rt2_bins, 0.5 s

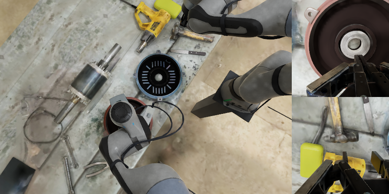R 418 -410 201, 8 0 -100, -19 98 -1, 47. L 378 117 123, 1 3 -100, -21 98 2, 4. Camera 279 108 1130, 9 -13 -99, -82 -57 0

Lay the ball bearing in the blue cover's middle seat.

0 125 129 122 128 130 129 122 128 130 116 128 127 128 255
